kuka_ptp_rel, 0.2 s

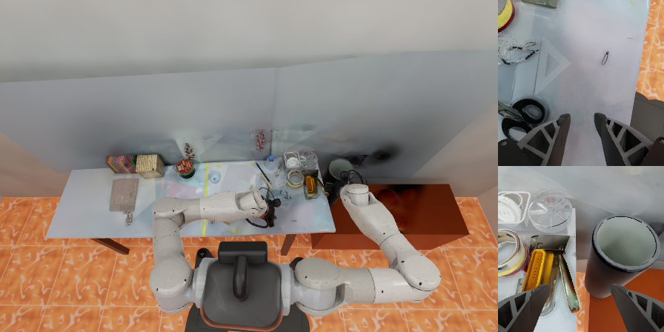R joints -44 -1 25 -105 93 30 -13, 465 -402 141, 64 6 -76, 9 -100 0, 60. L joints 24 -68 0 -103 -84 59 22, 341 -114 82, 13 -41 -90, -95 -32 0, 24. Camera -81 -35 1263, 50 3 -87, 1 -100 -2

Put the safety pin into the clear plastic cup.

L: PTP_REL {A1 -7.85, A2 -11.48, A3 10.90, A4 12.84, A5 11.63, A6 -8.80, A7 -21.80}
L: GRIP(19.1)
